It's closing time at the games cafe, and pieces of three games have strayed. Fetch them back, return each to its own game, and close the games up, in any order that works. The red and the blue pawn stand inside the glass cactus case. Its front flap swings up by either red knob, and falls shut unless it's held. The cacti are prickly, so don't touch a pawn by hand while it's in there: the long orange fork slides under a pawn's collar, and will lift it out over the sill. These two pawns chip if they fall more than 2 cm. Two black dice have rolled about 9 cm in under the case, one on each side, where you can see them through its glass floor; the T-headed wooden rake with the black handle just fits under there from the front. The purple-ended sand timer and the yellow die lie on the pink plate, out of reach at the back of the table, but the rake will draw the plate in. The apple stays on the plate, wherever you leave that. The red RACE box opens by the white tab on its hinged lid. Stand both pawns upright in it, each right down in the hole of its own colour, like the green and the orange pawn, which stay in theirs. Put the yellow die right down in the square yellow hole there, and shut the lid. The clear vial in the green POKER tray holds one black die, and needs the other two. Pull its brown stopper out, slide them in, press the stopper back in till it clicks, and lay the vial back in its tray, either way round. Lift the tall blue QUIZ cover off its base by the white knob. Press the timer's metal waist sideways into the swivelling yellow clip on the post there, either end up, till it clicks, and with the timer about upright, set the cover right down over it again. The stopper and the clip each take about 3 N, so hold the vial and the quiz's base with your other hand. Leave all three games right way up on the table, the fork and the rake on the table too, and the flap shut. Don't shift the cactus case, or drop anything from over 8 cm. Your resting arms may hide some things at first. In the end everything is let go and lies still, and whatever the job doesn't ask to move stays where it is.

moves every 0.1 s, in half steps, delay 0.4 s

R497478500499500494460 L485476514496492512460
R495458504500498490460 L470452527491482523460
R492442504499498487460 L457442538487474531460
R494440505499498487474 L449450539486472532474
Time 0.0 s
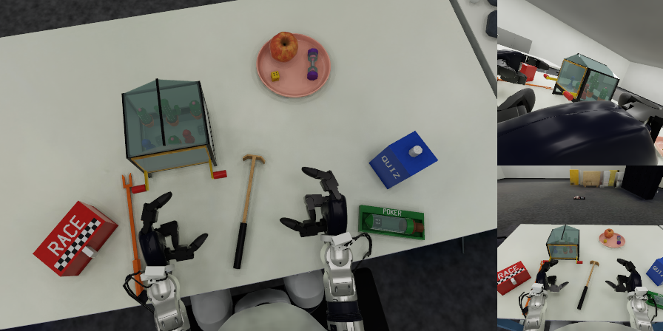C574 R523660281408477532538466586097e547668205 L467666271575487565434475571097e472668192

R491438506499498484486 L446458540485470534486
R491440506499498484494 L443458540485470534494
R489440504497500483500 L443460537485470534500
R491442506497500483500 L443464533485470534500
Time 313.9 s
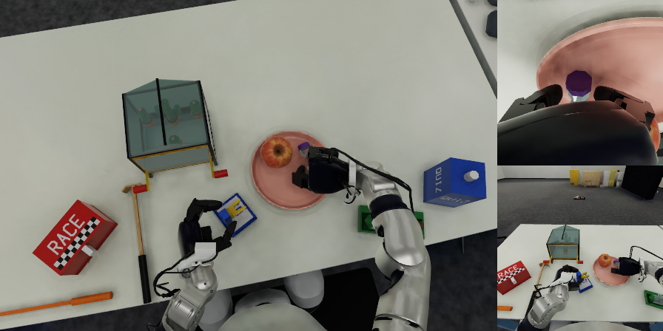C574 R538684304492584554407513466038e562637251 L487669272573531560437499577039e459665203

R498500499500498500460 L500500500498500499460
R500500500500500500460 L500500500498500499460
R500500500500500500474 L500500500500500500474
R500500500500500500480 L500498500501500498485
R500500500500500500480 L502498501501500498485
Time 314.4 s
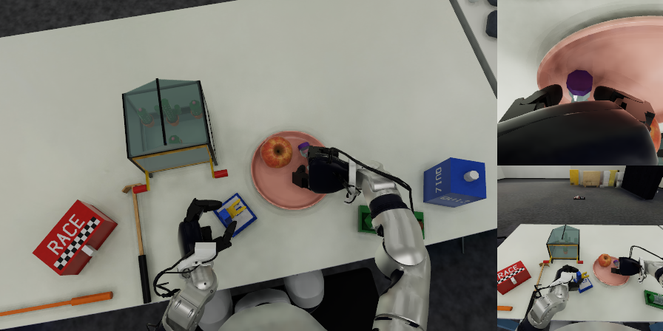C574 R538684304492584554407513466033e561637251 L487669272573531560437499577034e459665203

R500500500500500500480 L502498501501500498485
L500500500
hold
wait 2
R500476500
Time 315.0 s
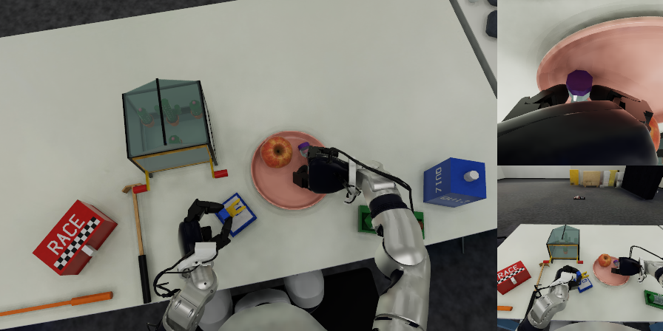C574 R538684304492584554407513465024e561637251 L487668272573531560437500577019e459665203

R500450500
R495428494491504506490
R486418489484508511490
R487440488484508511490
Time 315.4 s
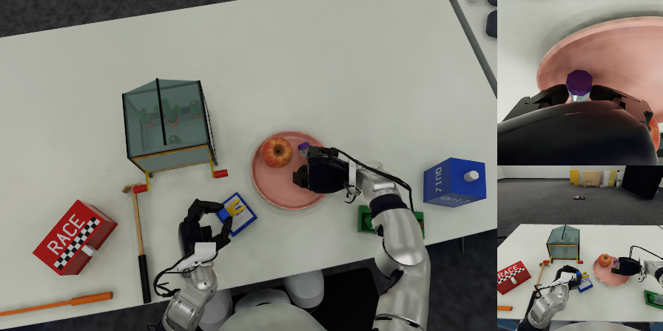C574 R538684304492584554407514466024e562636251 L487668272573531561436500577019e459665203

R485456479478512513490
R486462472472518514490
R485456467465522517490
R482456464466522519490
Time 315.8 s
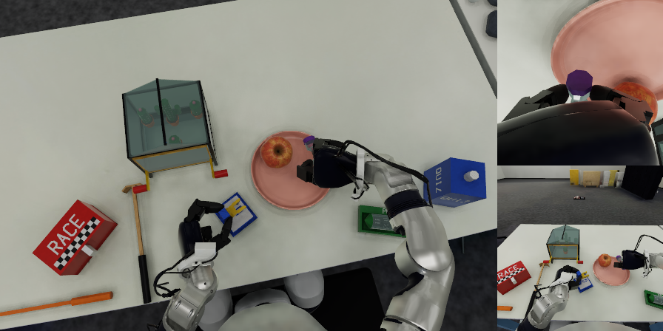C574 R539673304494586551406512469024e568629250 L487668272574530561437500577019e459665203

R478460462466522519490
R478462462466522519490
R477468461464522518490
R476468462465522521490
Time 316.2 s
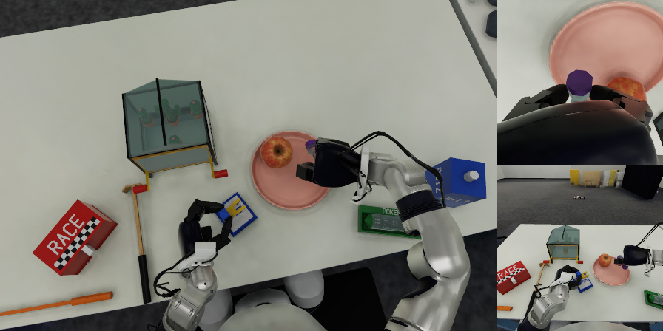C574 R538667299495593536402502479024e571626248 L487668272574530561437500577019e459665203

R472470464465522521490
R469472467467524521490
R465476469467524521490
R464478471466524519490
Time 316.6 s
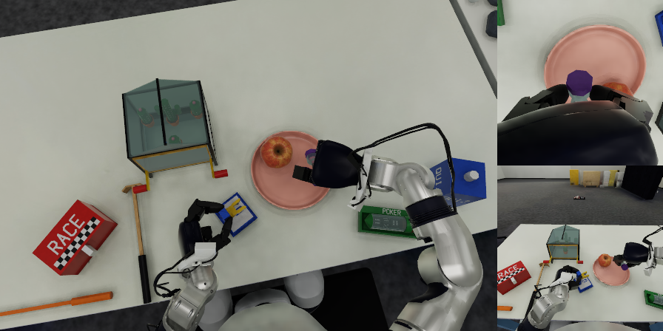C574 R535662292492598516400492494024e574625246 L487669272574531560437500577019e459665203

R460480473466524519490
R462486474464524518490
R461490476465524517490
R459492478465524517490
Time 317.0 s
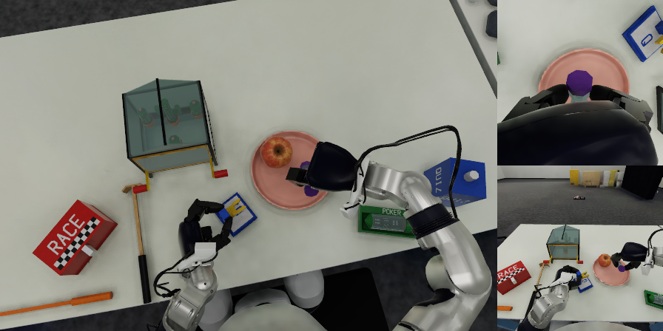C574 R530660286484599497402485511024e577626243 L487669272574531560437500577019e459665203

R458496479465524517490
R457498481464524518490
R458500486464524516490
R459504492464524516490
